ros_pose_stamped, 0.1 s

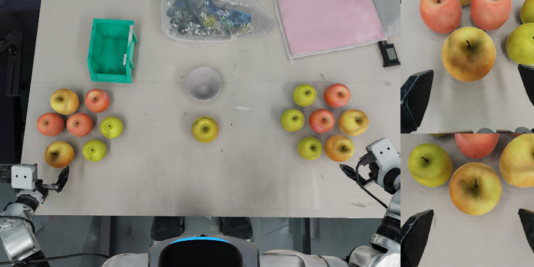R 222 -403 94, 50 27 -82, 46 -89 -2, 82. L 216 403 80, 76 -10 -64, -11 -99 1, 82. Camera 150 -3 852, 19 1 -98, -2 -100 -1
right_pose: {position: {x: 0.2216, y: -0.4027, z: 0.0942}, orientation: {x: -0.927, y: -0.222, z: -0.290, w: 0.078}}
right_gripper: {position: 0.0822}
left_pose: {position: {x: 0.2163, y: 0.4027, z: 0.0803}, orientation: {x: 0.905, y: -0.049, z: 0.422, w: 0.030}}
left_gripper: {position: 0.0822}

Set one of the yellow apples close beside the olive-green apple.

right_pose: {position: {x: 0.2216, y: -0.4025, z: 0.0940}, orientation: {x: -0.927, y: -0.222, z: -0.291, w: 0.077}}
left_pose: {position: {x: 0.2394, y: 0.4036, z: 0.0514}, orientation: {x: 0.907, y: -0.048, z: 0.417, w: 0.027}}
